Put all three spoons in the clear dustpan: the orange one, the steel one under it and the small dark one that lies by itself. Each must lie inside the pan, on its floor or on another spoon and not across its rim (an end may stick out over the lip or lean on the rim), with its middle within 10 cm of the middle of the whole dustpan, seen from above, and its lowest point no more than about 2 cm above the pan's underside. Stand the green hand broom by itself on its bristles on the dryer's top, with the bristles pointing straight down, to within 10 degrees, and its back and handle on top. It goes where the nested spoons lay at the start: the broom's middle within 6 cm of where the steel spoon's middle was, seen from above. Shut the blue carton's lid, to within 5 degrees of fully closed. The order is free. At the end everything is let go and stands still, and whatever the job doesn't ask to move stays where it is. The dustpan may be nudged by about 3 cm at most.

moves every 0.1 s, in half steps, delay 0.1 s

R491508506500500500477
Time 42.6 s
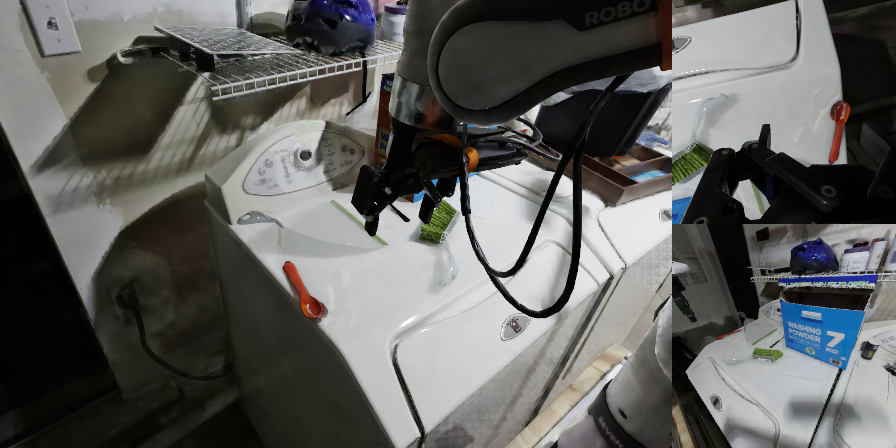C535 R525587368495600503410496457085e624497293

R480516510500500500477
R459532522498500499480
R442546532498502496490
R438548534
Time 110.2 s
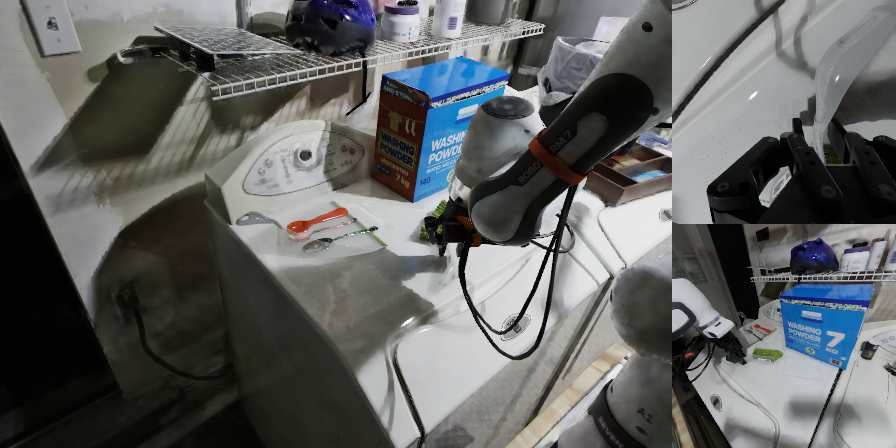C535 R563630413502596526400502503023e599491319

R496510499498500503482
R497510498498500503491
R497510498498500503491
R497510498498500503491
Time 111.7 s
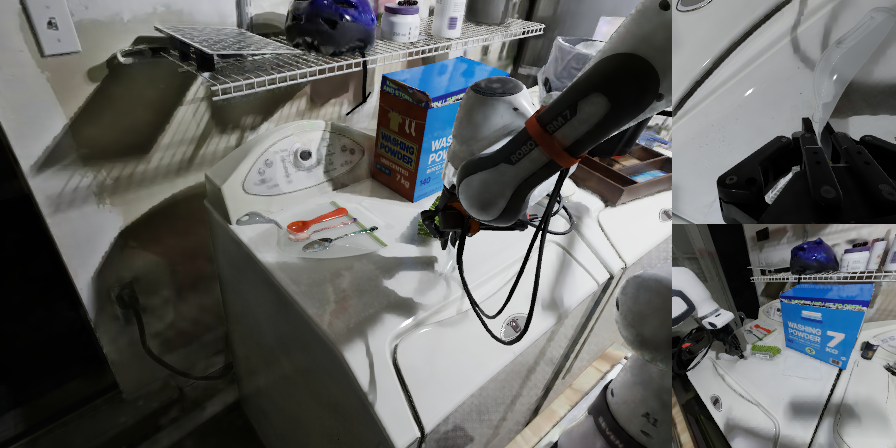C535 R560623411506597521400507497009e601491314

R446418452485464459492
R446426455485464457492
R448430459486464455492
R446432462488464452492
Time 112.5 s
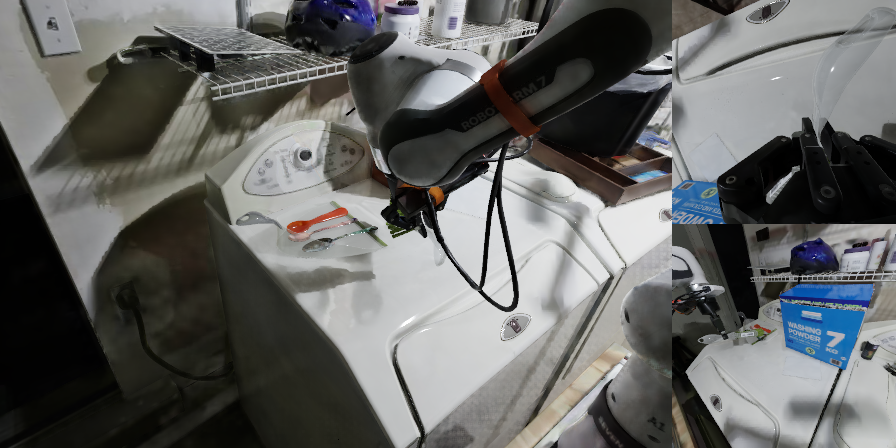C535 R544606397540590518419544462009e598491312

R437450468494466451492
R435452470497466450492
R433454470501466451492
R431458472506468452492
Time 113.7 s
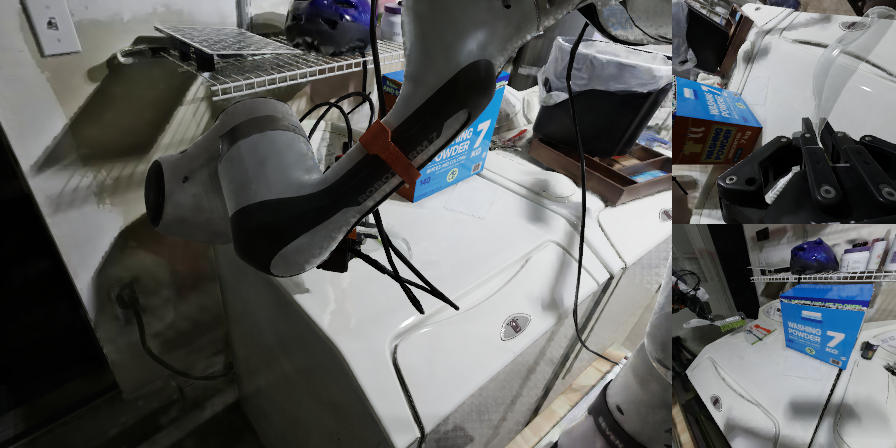C535 R518596381571545554494580441009e571502343

R437492468524476468492
R446488475522482474492
R461484486517490480492
R466478490516492485492
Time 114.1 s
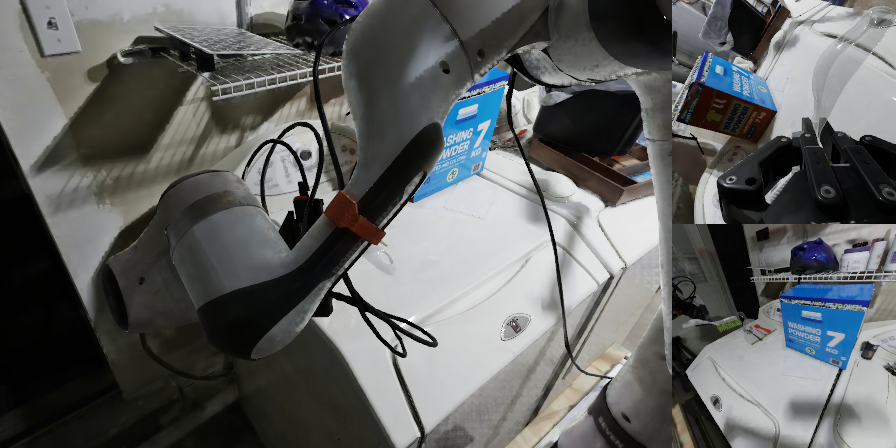C535 R510598376568529567516584448009e558511345

R470476493514494488492
R470474493514492488492
R472472491512492487492
R473472490512492487492
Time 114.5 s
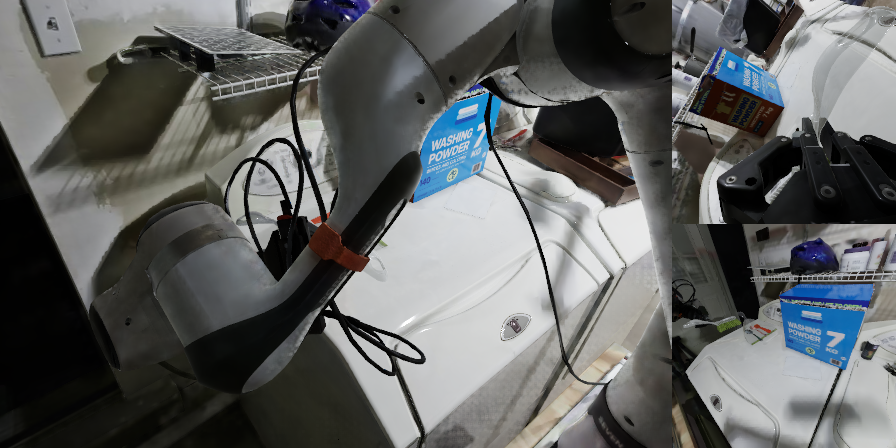C535 R507600374567522571523585453009e553516345

R473472490511492488492
R473472490511492488492
R479472492509494492492
R484470495509498494492
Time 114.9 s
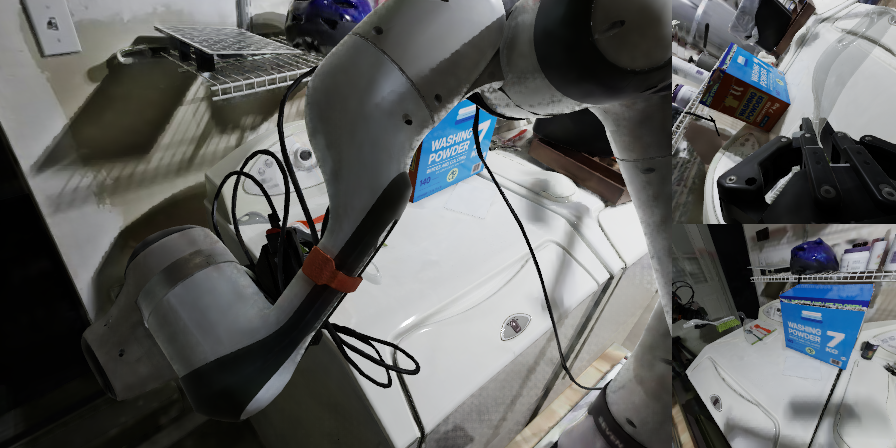C535 R505600373564517575529585456009e550518344

R488468499508500496492
R489466502508500496492
R490466503507500498492
R490468500507500498492
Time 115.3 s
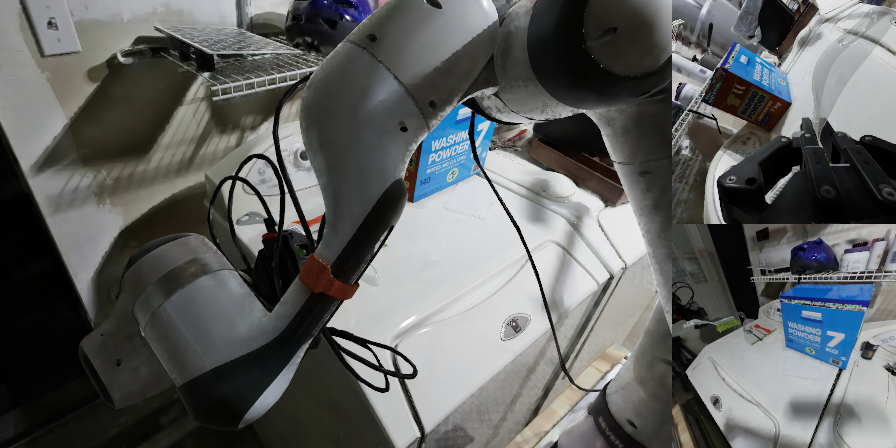C535 R504600372564516575530585456009e549519344

R490468500507498498492
R490468500507498498492
R490468500507498498492
R490468500507500498492
R491468498507500498492
R491472498506500499492
R493476500
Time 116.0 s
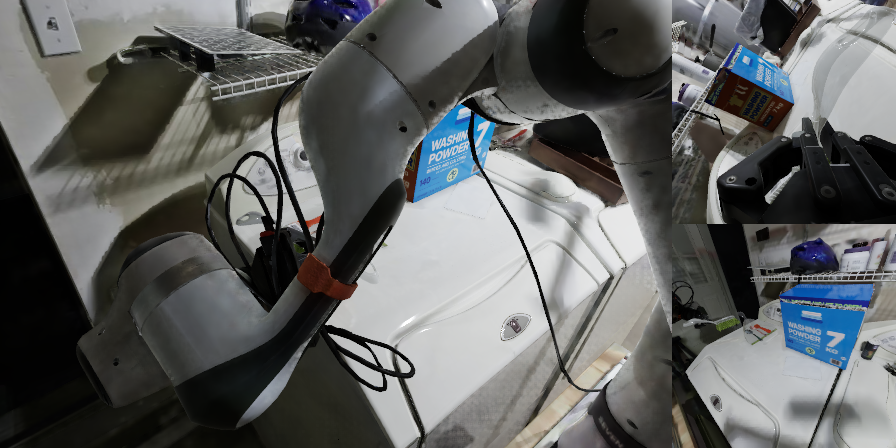C535 R504599372564515575530585457009e549519344

R494478501
R494478501
R496478499
R496480499
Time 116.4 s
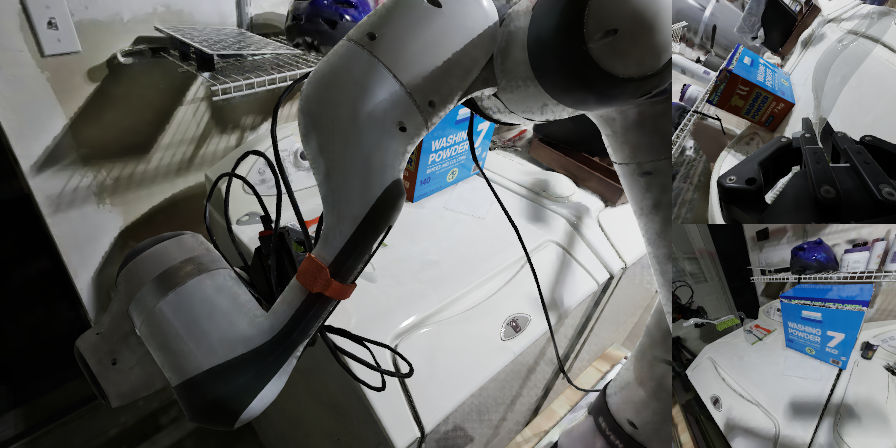C535 R503599372564515575530585458009e549519343

R497482500
R497484500
R497484500
R497484500
R497484500
R497484500
R497486500
R498488499
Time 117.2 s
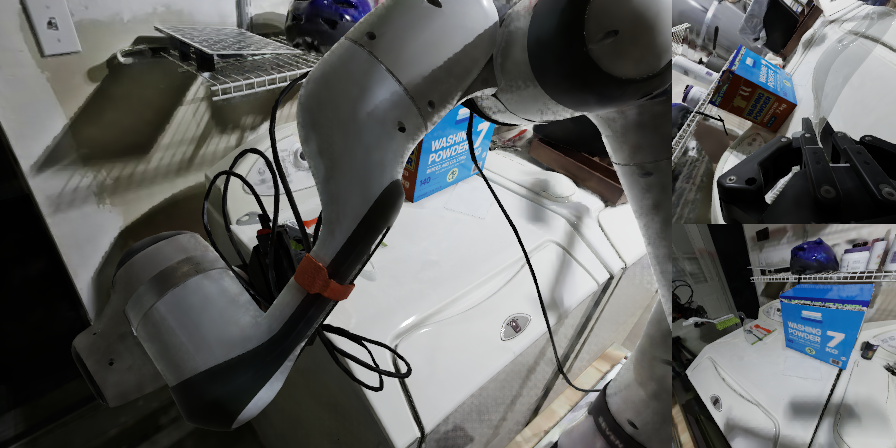C535 R503598372564514575530586458009e549519343

R500492500
R502494501
R502496501
R503496502
R502508504
R501522506
R501542508
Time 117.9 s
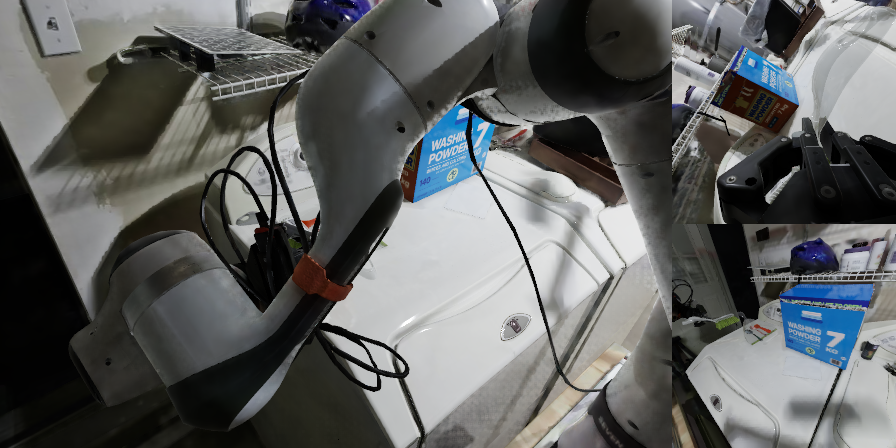C535 R503597372564513575531586459009e548519343

R500562510
R498574509
R498576509
R498574506
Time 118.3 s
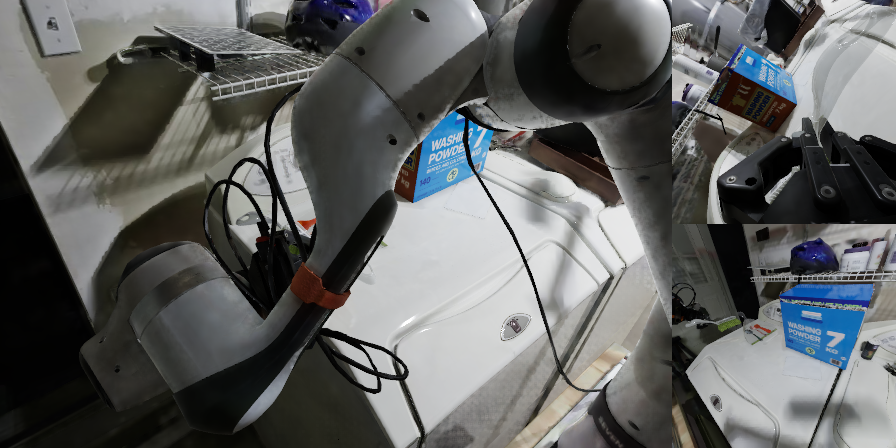C535 R503602374565512575532585459009e547521343

R496568505
R496558502
R496550499
R495544496
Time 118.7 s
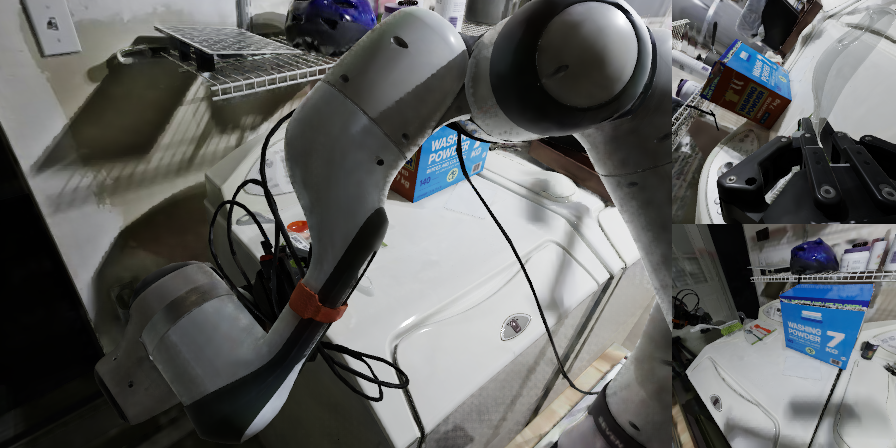C535 R503609376564511576533585459009e545525344

R496540495
R496538495
R496538495
R495534496
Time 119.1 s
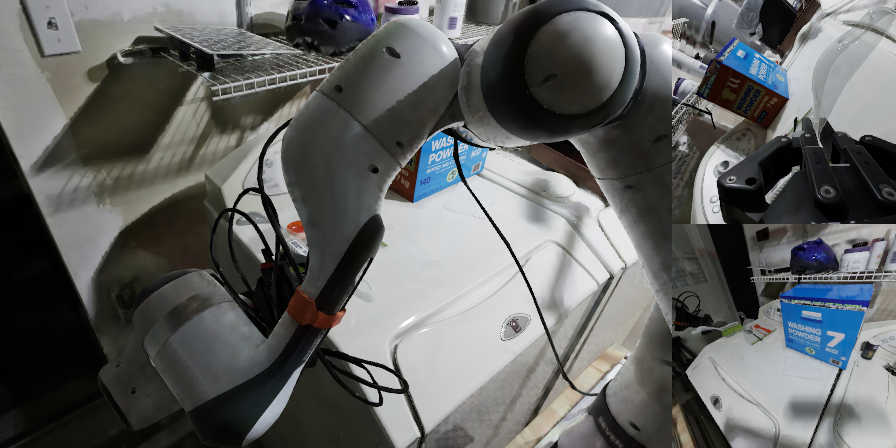C535 R503611375564511576533585459009e543526344

R495530496
R495526496
R497524498
R498522496499500504537
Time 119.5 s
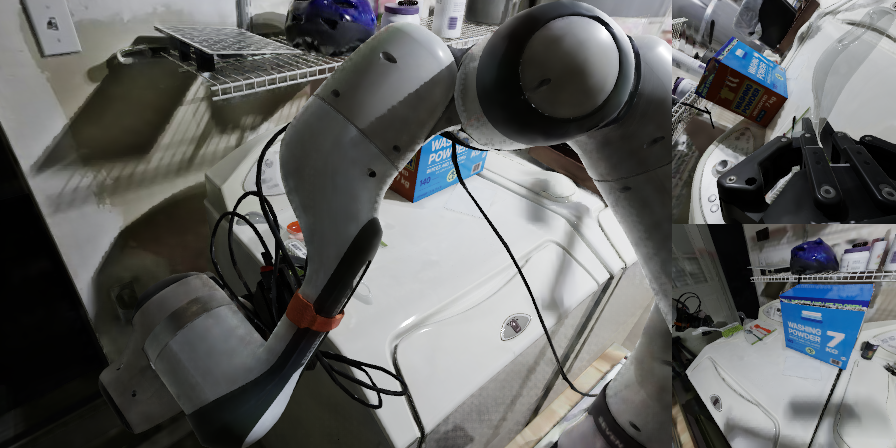C535 R503612375564511576533585459009e543527344

R498520496499500504537
R500518497499500504535
R500516497499500504526
R500516497499500504517
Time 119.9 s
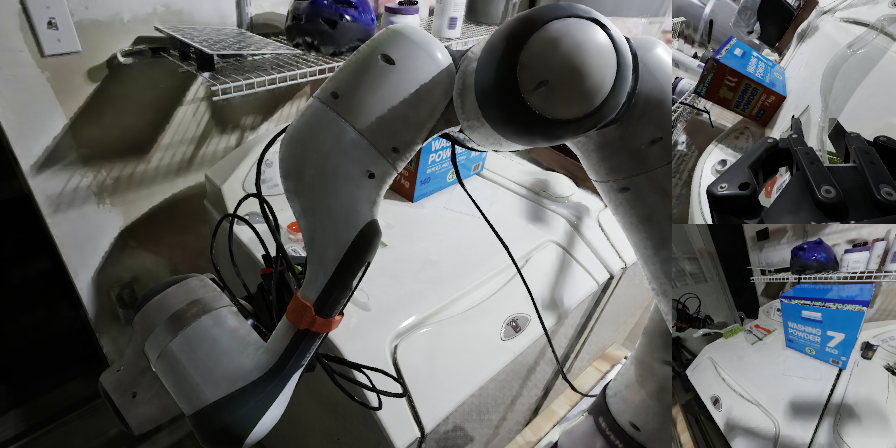C535 R503613375564512576532586460033e543527344

R500516497499500504508
R500516497
R500516497
R500516497
